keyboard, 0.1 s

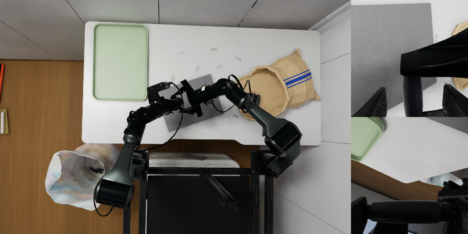R 70 950 96, -73 66 -18, 46 28 -84, 71. L 54 936 99, 57 75 34, 75 -65 16, 44. Camera 1116, 6 100 4, 100 -6 0

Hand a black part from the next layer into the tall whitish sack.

R> x41 L> d1 f1
